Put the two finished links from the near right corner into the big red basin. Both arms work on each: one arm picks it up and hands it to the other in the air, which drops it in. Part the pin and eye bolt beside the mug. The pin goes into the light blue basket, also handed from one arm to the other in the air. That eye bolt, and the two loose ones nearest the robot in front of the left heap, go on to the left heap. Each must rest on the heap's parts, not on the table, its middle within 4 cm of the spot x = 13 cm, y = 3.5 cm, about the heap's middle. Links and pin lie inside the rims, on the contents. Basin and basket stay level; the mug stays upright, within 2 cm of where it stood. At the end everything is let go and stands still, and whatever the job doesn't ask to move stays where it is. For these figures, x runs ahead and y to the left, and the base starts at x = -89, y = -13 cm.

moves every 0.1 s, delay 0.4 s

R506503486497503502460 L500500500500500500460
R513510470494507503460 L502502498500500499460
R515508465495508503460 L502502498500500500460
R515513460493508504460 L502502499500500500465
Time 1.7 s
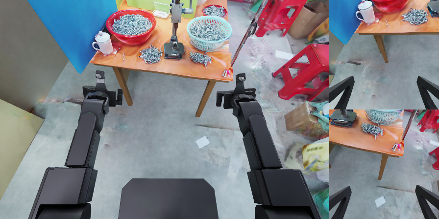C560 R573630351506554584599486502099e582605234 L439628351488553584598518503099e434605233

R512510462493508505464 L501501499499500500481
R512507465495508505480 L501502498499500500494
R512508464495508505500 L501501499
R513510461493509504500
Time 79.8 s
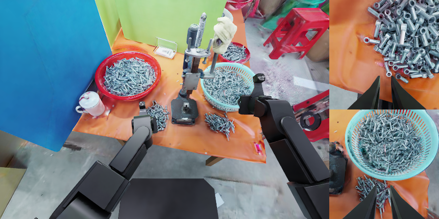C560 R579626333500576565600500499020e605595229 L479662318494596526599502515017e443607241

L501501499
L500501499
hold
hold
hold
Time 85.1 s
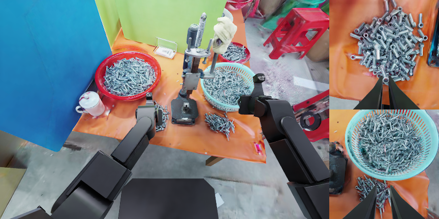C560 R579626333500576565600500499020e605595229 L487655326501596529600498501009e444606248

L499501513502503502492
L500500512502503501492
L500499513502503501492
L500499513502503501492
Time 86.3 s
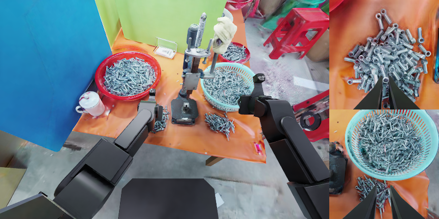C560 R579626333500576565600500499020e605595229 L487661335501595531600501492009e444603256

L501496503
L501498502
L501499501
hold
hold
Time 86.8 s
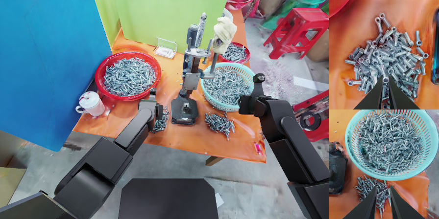C560 R579626333500576565600500499020e605595229 L487660336501595532600502491009e444603257

L500499500500500500514
L500499501500500500512
L500499501500500500510
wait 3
L501483492499505500518
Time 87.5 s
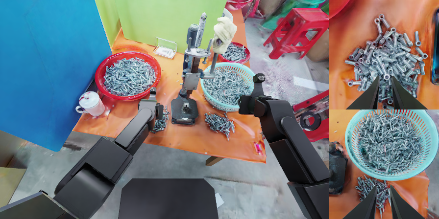C560 R579626333500576565600500499020e605595229 L487660336502595533600502491019e444603257

L503465484497510501518
L498468475500512501510
L489485468501510501500
L489502461497508501500
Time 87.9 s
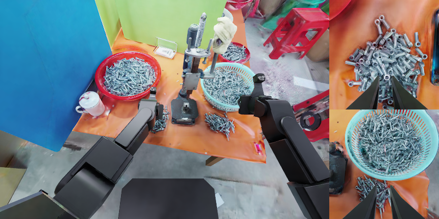C560 R579626333500576565600500499020e605595229 L488659335502595531599501490023e443603257

L490513459496508501500
L491514466498507501500
L489517467498506502500
L491522477497503502500
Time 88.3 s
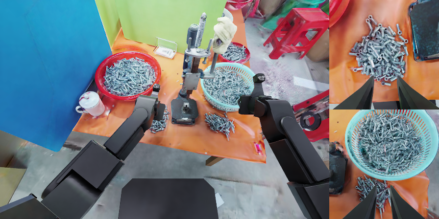C560 R579626333500576565600500499020e605595229 L490648328507595529597501475036e437603254

L493521489
L493521495
L493521495497500501500
L494518495
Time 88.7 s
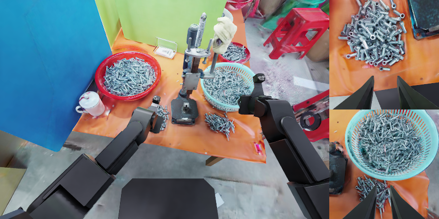C560 R579626333500576565600500499020e605595229 L488652318509596527594501466036e432603247

L494516496
L495515495
L496514495
L497513496
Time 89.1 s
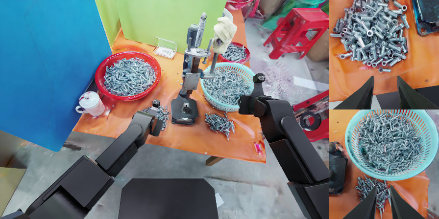C560 R579626333500576565600500499020e605595229 L488656317509596526594500465036e432603246

L498511496
L498508496
L498505497
L498504497
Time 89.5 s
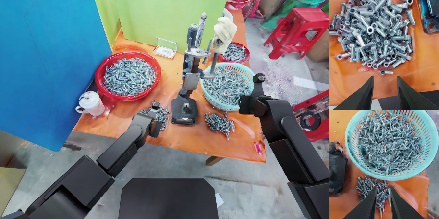C560 R579626333500576565600500499020e605595229 L487660317509596526594501465036e432604246

L498504497
L499504497
L499503497
L500502498
hold
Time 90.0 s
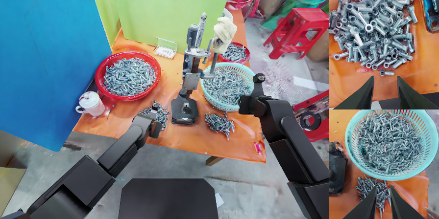C560 R579626333500576565600500499020e605595229 L487662317508596525594501465036e432604246

hold
L501503498
L502505497
L502506495
L501507495
L500508495
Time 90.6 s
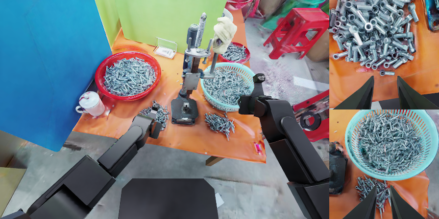C560 R579626333500576565600500499020e605595229 L487663317508597525594501465036e432604246

L499507495
L499505495
L500503495
L500503495
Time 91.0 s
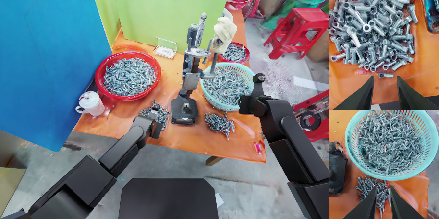C560 R579626333500576565600500499020e605595229 L487663317509596526594501466036e433604246

L500503496
L500503496
L500502497
L500501498
hold
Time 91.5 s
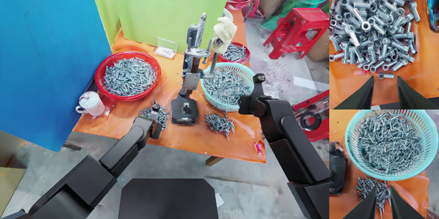C560 R579626333500576565600500499020e605595229 L487665317508596525594501466036e433604246

hold
hold
hold
L501501500
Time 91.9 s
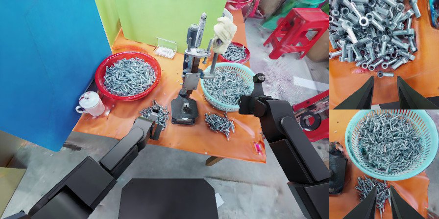C560 R579626333500576565600500499020e605595229 L487665316508597525594501466036e433604246

L501504500
L501507500
L499505499
L499504500
L499503501
L499505500
L500505501
L500503500
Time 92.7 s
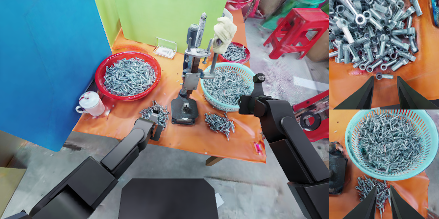C560 R579626333500576565600500499020e605595229 L487667316508597525594501466036e434604246

L500503500
L500503500
L500503500
L500503500
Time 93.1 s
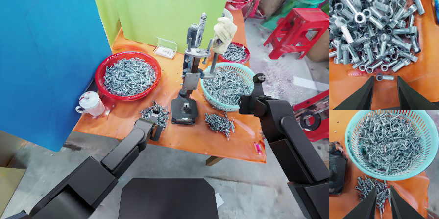C560 R579626333500576565600500499020e605595229 L487668316508596525594501466036e434604246

L500503500
L500503500
L500503500
L500501501500500500473
L500500501500500500473
L497500501500500501475
L497500501500500501475
L497500501500500501475
L497500501
L498500501
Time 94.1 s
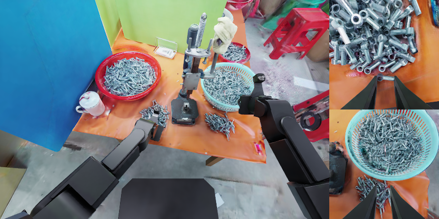C560 R579626333500576565600500499020e605595229 L488668315509596525594500465026e434604246

L498480503
L498459506
L502458526504500498490
L501471537505500498490
L498481540504499500490
L497487532503499500490
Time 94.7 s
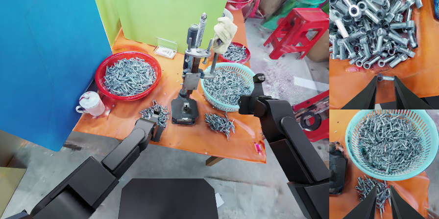C560 R579626333500576565600500499020e605595229 L488665313507598520594500465026e434604246

L501496523
L502502519
L501502520
L501500518
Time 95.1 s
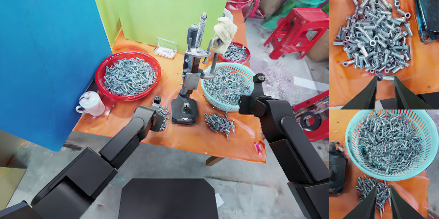C560 R579626333500576565600500499020e605595229 L488657322508597524594501465026e434603251

L501498517
L501498516
L501497517
L500497517
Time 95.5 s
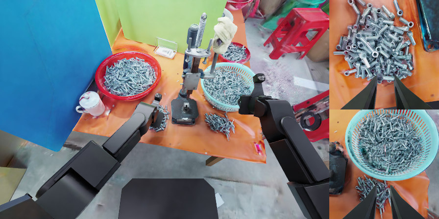C560 R579626333500576565600500499020e605595229 L489659327508597523593501464026e435602256

L501497515
L501495512
L501494510
L501493510
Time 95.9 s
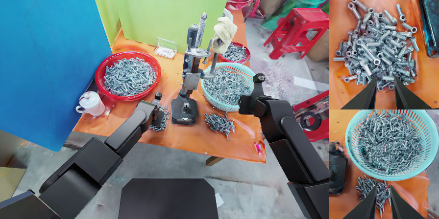C560 R579626333500576565600500499020e605595229 L489661329508597523593501464026e437601258

L501493510
L501492510
L501492510
L501494508
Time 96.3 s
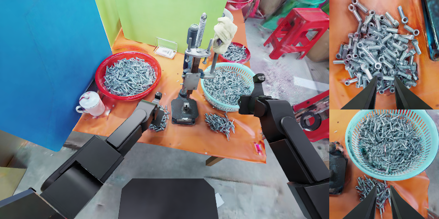C560 R579626333500576565600500499020e605595229 L489661330507597523593501464026e437601259

L502497504
L501499501
hold
hold
hold
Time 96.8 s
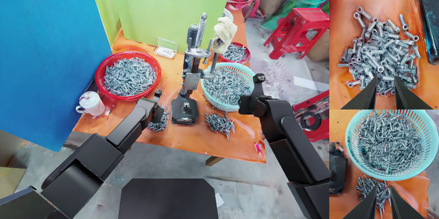C560 R579626333500576565600500499020e605595229 L489660332508597525594501465026e437601260

L499499501500500500514
L500500501500500500511
L500500501500500500510
hold
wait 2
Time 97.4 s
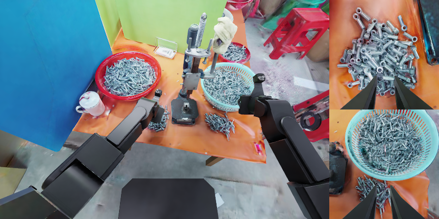C560 R579626333500576565600500499020e605595229 L489660333508597525594501465030e437601260

L498481496
L496461493
L491459487503500499500
L480473477503500500500
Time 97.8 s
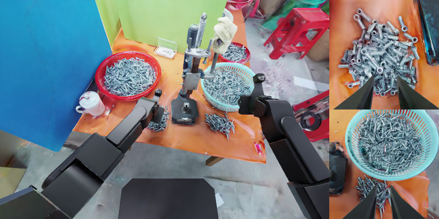C560 R579626333500576565600500499020e605595229 L489659333508597525594501465035e437600260

L476489467
L477495462
L479492466
L478493469
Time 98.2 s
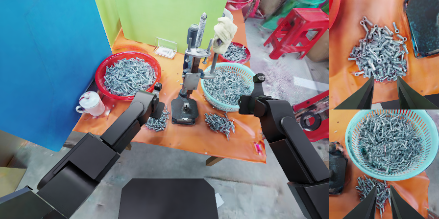C560 R579626333500576565600500499020e605595229 L489647331510597524594499465035e434600259

L484497478e477495485
L487497480e479494489
L489497480
L491496480
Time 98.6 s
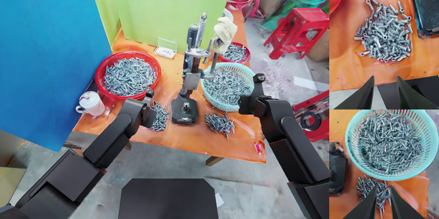C560 R579626333500576565600500499020e605595229 L481644319509597524594500465035e426601249

L492501478
L492501481
L492500484e484493495
L492500485e483492497
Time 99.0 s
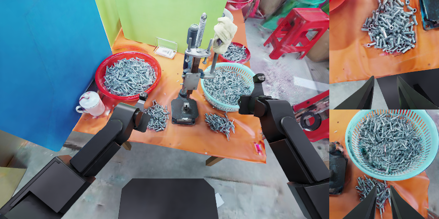C560 R579626333500576565600500499020e605595229 L476641315509596526594501466035e419599245

L492500486
L495498488
L497500488
L496503487
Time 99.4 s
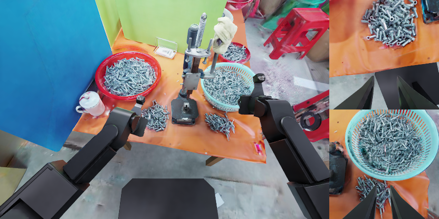C560 R579626333500576565600500499020e605595229 L474641310509597524594500467035e416598243

L497503489e492496497
L497503490e492496498
L497502492
L498500494
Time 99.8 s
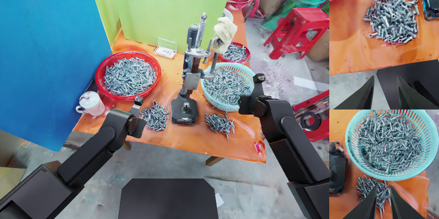C560 R579626333500576565600500499020e605595229 L473640309509596525594501466035e414597242

L499501495
L499502495
L499502496
L499501497
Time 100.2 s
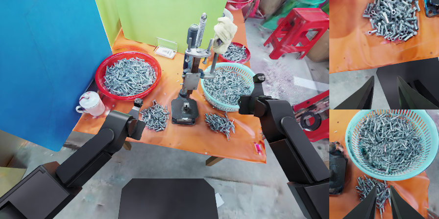C560 R579626333500576565600500499020e605595229 L473641308508597525594500466035e412596242

hold
hold
hold
hold
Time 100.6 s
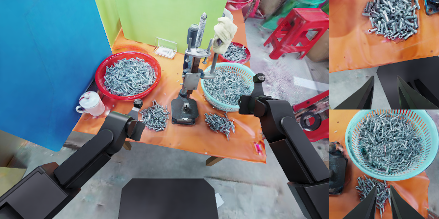C560 R579626333500576565600500499020e605595229 L472641307508597524594501465035e412596242

hold
hold
hold
hold
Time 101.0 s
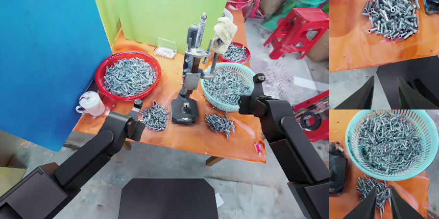C560 R579626333500576565600500499020e605595229 L472641307508597524594501465035e412596242

hold
hold
hold
hold
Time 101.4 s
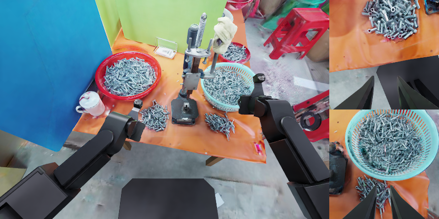C560 R579626333500576565600500499020e605595229 L472641307508597524594501465035e412596242

hold
hold
hold
hold
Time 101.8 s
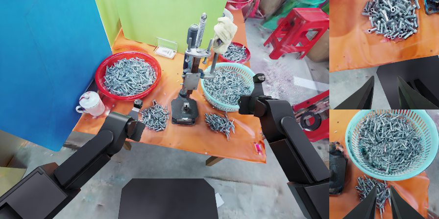C560 R579626333500576565600500499020e605595229 L472641307508597524594501465035e412596242

done
